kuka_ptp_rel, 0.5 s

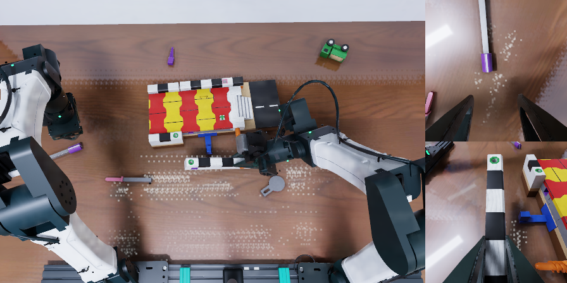R joints 19 103 50 -16 -57 -65, 274 -13 75, -8 86 -51, 100 9 0, 22. L joints 18 116 92 -65 -11 -90, 354 412 97, -3 20 -98, 94 34 4, 51. Camera 54 30 794, 35 2 -93, 0 -100 -2

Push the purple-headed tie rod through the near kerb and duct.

R: GRIP(0.0)
L: PTP_REL {A1 0.28, A2 1.10, A3 -1.23, A4 1.40, A5 -0.59, A6 -0.70}
L: GRIP(51.0)
